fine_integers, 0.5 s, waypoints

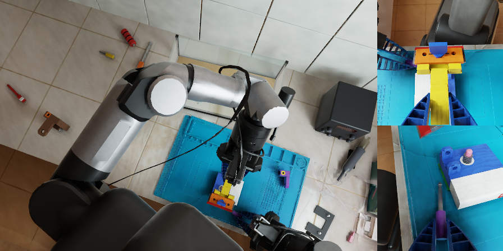R 225 -114 11, -8 79 -60, 100 9 0, 12. L 279 -15 136, -57 -19 -80, -33 94 1, 21. Camera 127 12 1055, 21 17 -96, 64 -77 0
22548,-11384,1063,-15808,-17287,-7809,1171,27923,-1462,13554,4267,-24597,1274,2076

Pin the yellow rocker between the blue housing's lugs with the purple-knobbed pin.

22555,-11405,1082,-15828,-17301,-7801,0,25356,-2261,7167,4256,-24582,1273,0
